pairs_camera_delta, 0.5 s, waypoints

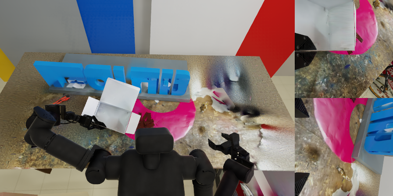R 451 262 1155, -32 -30 90, 93 -30 23, 103. L -303 202 1180, 69 38 62, -31 92 -23, 2. Camera 1258, 2 -55 -83

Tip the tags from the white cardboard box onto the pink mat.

L: position x=-23 y=+19 z=+9 rotation rx=-8.8 ry=+1.3 rz=-7.9 grip=-2
